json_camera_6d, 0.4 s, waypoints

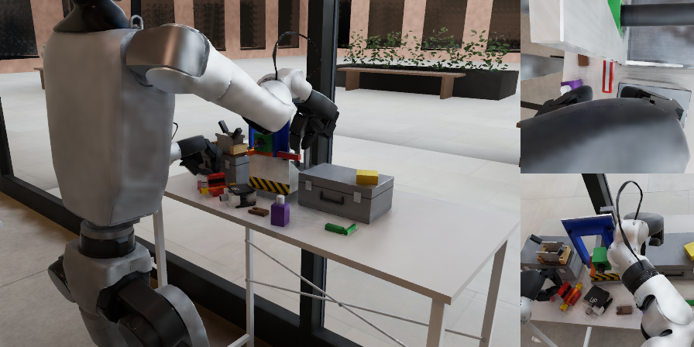R 89 -60 982, -31 91 28, 55 -7 83, 32, tips -25 67 129, -26 107 126, -56 47 56. L -118 0 1136, 58 77 26, 67 -64 39, 0, tips 8 76 120, 5 78 124, 44 34 51. Camera 381, 0 -95 -30
{"right": {"position": [0.089, -0.060, 0.982], "rotation": [-0.776, -0.408, 0.480, 0.550, -0.068, 0.832], "gripper": 0.032, "thumb": [-0.025, 0.067, 0.129], "index": [-0.026, 0.107, 0.126], "middle": [-0.056, 0.047, 0.056]}, "left": {"position": [-0.118, 0.000, 1.136], "rotation": [-0.464, 0.055, 0.884, 0.666, -0.636, 0.389], "gripper": 0.000, "thumb": [0.008, 0.076, 0.120], "index": [0.005, 0.078, 0.124], "middle": [0.044, 0.034, 0.051]}}

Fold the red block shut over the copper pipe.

{"right": {"position": [0.089, -0.060, 0.982], "rotation": [-0.775, -0.409, 0.482, 0.552, -0.067, 0.831], "gripper": 0.029, "thumb": [-0.025, 0.067, 0.129], "index": [-0.027, 0.107, 0.126], "middle": [-0.056, 0.047, 0.056]}, "left": {"position": [-0.114, 0.002, 1.124], "rotation": [-0.464, 0.064, 0.883, 0.671, -0.626, 0.398], "gripper": 0.000, "thumb": [0.008, 0.076, 0.120], "index": [0.005, 0.078, 0.124], "middle": [0.044, 0.034, 0.051]}}
